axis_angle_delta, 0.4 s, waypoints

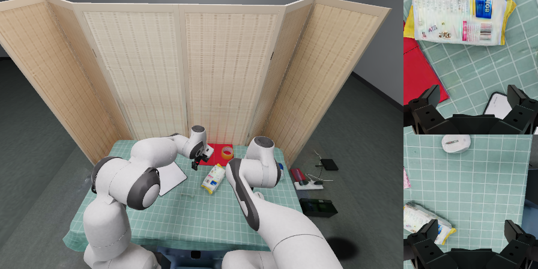R 337 -242 307, 1 2 -100, -100 0 -1, 85. L 537 2 157, -1 -1 -100, -90 44 0, 85. Camera -61 -51 1063, 69 4 -72, 7 -100 0

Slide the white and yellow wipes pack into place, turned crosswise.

left position: 3.8 -3.8 -4.0; rotation: 0.20 -0.03 -0.98 3.6
